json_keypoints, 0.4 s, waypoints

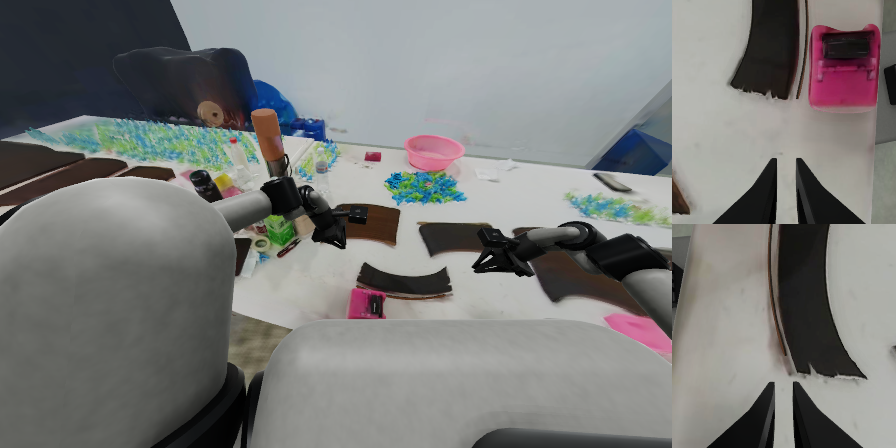R 342 -309 176, 4 50 -87, 100 -8 0, 10. L 407 48 197, -9 -45 -89, -98 19 0, 10. Base. Camera 63 61 632, 70 1 -72, 0 -100 -1
{"right": {"points": [336.7, -368.9, 279.6, 326.7, -307.8, 175.6, 356.5, -310.4, 175.6]}, "left": {"points": [417.3, 101.3, 303.4, 391.6, 50.5, 196.6, 421.5, 44.7, 196.6]}, "base": [0.0, 0.0, 0.000]}

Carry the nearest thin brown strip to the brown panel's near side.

{"right": {"points": [336.6, -368.8, 279.5, 326.8, -307.8, 175.6, 356.4, -310.4, 175.5]}, "left": {"points": [417.4, 101.3, 303.4, 391.8, 50.6, 196.6, 421.6, 44.7, 196.5]}, "base": [16.2, -3.6, 0.005]}
